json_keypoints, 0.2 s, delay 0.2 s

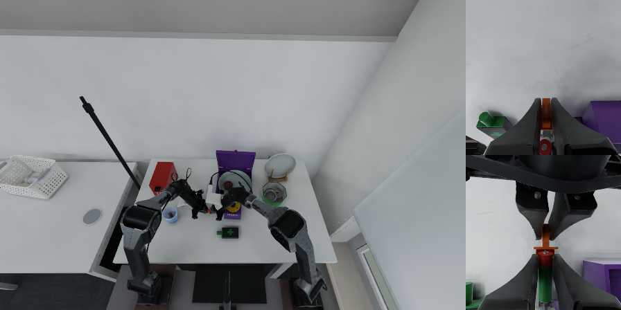R 315 77 66, 10 50 -86, 99 -4 9, 14. L 320 122 37, -6 -45 -89, 100 -5 -4, 9. Camera -96 -5 934, 66 -1 -75, 1 -100 2
{"right": {"points": [303.4, 17.1, 168.8, 298.7, 77.7, 64.0, 332.1, 76.2, 67.0]}, "left": {"points": [327.2, 176.0, 144.0, 334.7, 121.6, 36.4, 306.2, 123.0, 37.5]}}

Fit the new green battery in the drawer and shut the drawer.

{"right": {"points": [302.2, 5.5, 150.1, 297.0, 62.7, 43.9, 323.8, 62.0, 45.6]}, "left": {"points": [327.2, 176.0, 144.0, 331.8, 121.8, 36.5, 309.1, 122.8, 37.4]}}
